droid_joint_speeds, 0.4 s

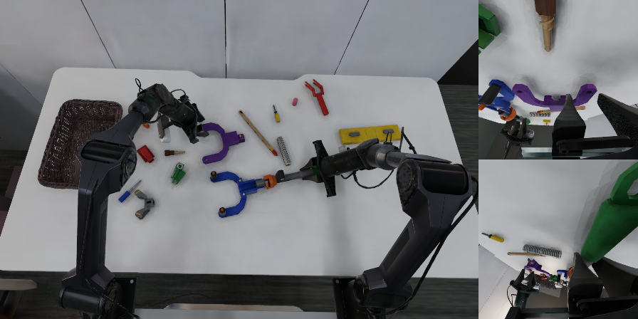R joints -6 117 -55 53 41 23, 339 -218 28, 10 55 -83, -94 -21 -25, 22. L joints -11 142 -109 -35 52 -96, 496 107 38, 11 -48 -87, 97 25 -2, 50. Camera -9 15 903, 41 -3 -91, -1 -100 3

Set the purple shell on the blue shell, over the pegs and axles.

[0.00, 0.00, 0.00, 0.00, 0.00, 0.00, 1.00, -0.03, 0.07, -0.05, -0.01, -0.03, -0.01, 0.50]
